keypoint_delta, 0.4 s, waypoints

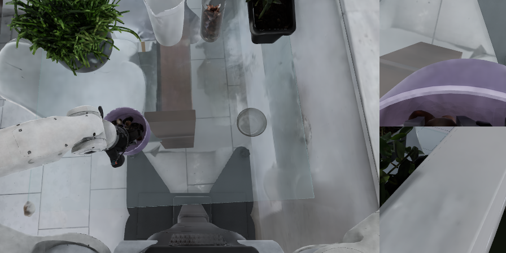R 514 446 404, -41 56 72, 87 -1 49, 80. L -199 788 127, 15 99 3, -96 15 -25, 18. Camera 855, 0 97 22, 100 0 0

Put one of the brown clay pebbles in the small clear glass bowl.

L498429548477498495453509488
